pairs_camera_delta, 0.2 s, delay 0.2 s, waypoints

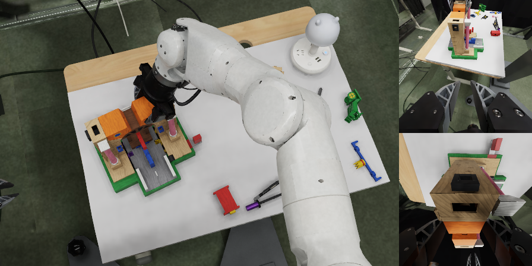R -142 -53 1094, -44 48 75, 46 85 -27, 55. L -431 133 1019, 55 -4 83, 48 83 -28, 21. Camera 1230, 0 -32 -95

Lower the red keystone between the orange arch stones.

R: position x=+0 y=-1 z=+0 rotation rx=+0.0 ry=-0.1 rz=+0.0 grip=+12 | L: rotation rx=+0.1 ry=+0.1 rz=-0.1 grip=+1
